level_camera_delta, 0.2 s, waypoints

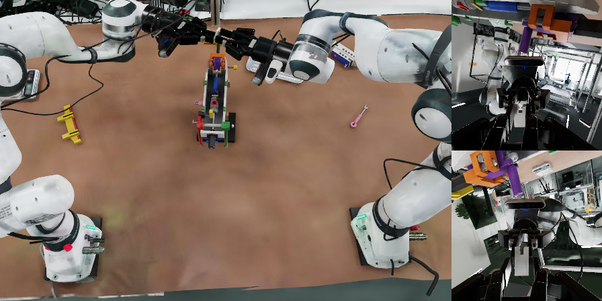R -11 818 785, -92 -3 38, -36 -21 -91, 37. L -43 833 795, 93 0 -36, 35 23 91, 21. Camera 1221, 0 90 43, 100 0 0

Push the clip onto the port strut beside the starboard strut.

R505491501497498497501 L500500500500500500479
